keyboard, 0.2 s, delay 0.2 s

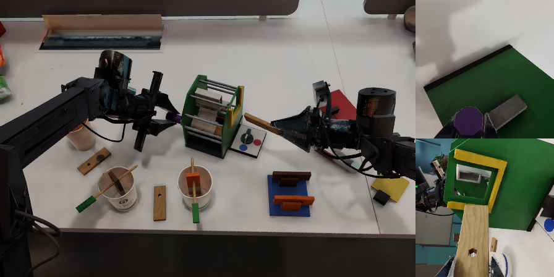R 122 583 427, -93 22 30, 27 95 14, 25. L -100 629 496, 60 72 33, 31 -60 74, 18. Camera 711, -3 82 57, 100 4 0

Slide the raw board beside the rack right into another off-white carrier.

R> a3 f6 w15 k4 q3 j5 x25 L> f1 s2 k1 x13
